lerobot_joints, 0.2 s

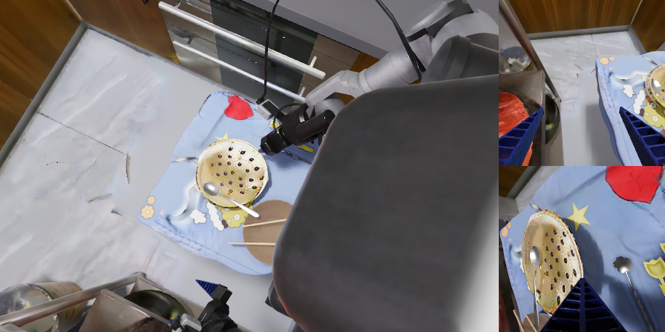R joints -6 -48 58 -84 -2 10 8, 237 -211 73, 48 31 -82, -33 -80 -50, 2. L joints 41 15 -15 -115 10 12 94, 233 218 205, 79 -12 -60, -15 -99 1, 103. Camera 166 16 1093, 8 -17 -98, -90 -43 0
{"right_j1.pos": -6.3, "right_j2.pos": -48.1, "right_j3.pos": 57.5, "right_j4.pos": -83.7, "right_j5.pos": -2.3, "right_j6.pos": 10.3, "right_j7.pos": 8.2, "right_grip.pos": 1, "left_j1.pos": 41.0, "left_j2.pos": 15.4, "left_j3.pos": -14.8, "left_j4.pos": -115.0, "left_j5.pos": 10.1, "left_j6.pos": 12.1, "left_j7.pos": 94.3, "left_grip.pos": 100}

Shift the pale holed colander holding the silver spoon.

{"right_j1.pos": -6.8, "right_j2.pos": -46.7, "right_j3.pos": 57.8, "right_j4.pos": -79.9, "right_j5.pos": -1.9, "right_j6.pos": 7.9, "right_j7.pos": 7.8, "right_grip.pos": 0, "left_j1.pos": 41.0, "left_j2.pos": 15.4, "left_j3.pos": -14.8, "left_j4.pos": -115.0, "left_j5.pos": 10.1, "left_j6.pos": 12.1, "left_j7.pos": 94.3, "left_grip.pos": 100}
